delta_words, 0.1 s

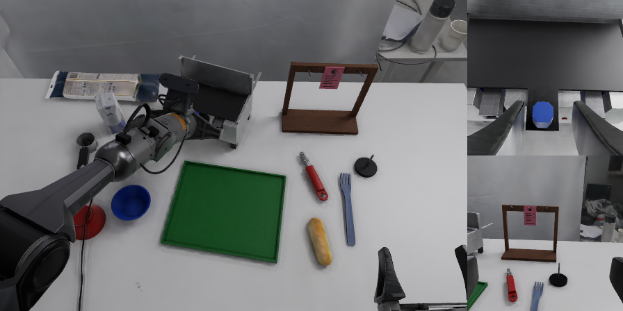R 274 502 148, -3 1 100, 100 -1 3, 105. L -80 611 490, 26 65 71, 94 0 -35, 34. Camera 722, 0 84 54, 100 0 0

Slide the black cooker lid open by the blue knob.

L left 3 up 1 away 4 tipaway 1 tipright 1 close 1
